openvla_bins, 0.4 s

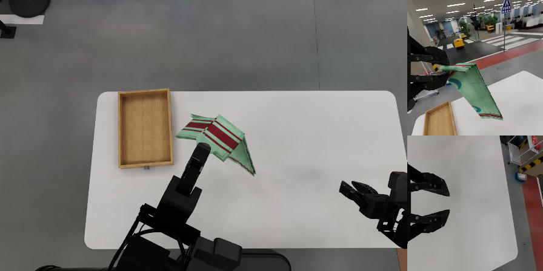R 477 160 967, -13 -30 94, 99 6 16, 35. L -1 27 599, 31 -63 71, -33 63 70, 12. Camera 1099, 0 -26 -97

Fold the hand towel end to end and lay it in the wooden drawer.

128 128 128 128 128 128 96 53 120 114 128 106 50 0
